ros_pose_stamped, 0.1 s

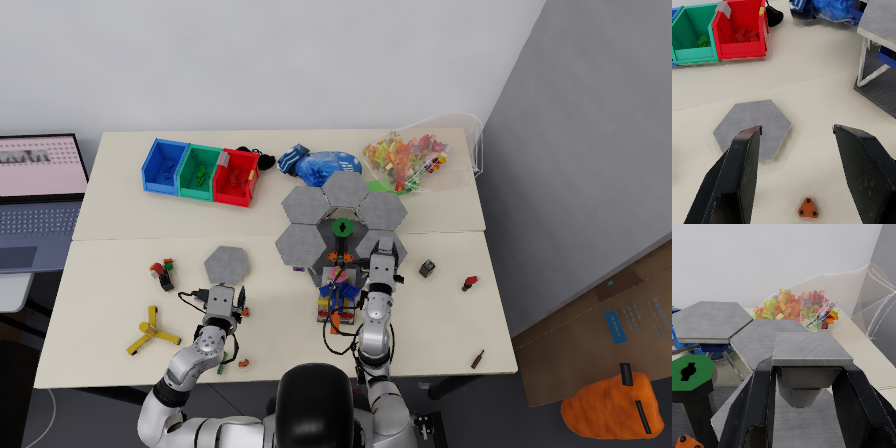R 387 -147 243, 98 -18 -9, -17 -98 9, 28. L 313 199 176, 91 -9 -40, -15 -98 -12, 41. Camera -16 -21 1102, 47 -2 -88, -1 -100 1
right_pose: {position: {x: 0.3867, y: -0.1466, z: 0.2426}, orientation: {x: 0.739, y: -0.035, z: 0.667, w: 0.092}}
right_gripper: {position: 0.0278}
left_pose: {position: {x: 0.3131, y: 0.1989, z: 0.1764}, orientation: {x: -0.832, y: 0.097, z: -0.546, w: 0.009}}
left_gripper: {position: 0.0413}

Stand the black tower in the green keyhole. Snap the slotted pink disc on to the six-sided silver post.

right_pose: {position: {x: 0.4163, y: -0.1256, z: 0.2452}, orientation: {x: 0.775, y: -0.045, z: 0.626, w: 0.068}}
right_gripper: {position: 0.0000}
left_pose: {position: {x: 0.3276, y: 0.2415, z: 0.1651}, orientation: {x: -0.846, y: 0.029, z: -0.531, w: 0.025}}
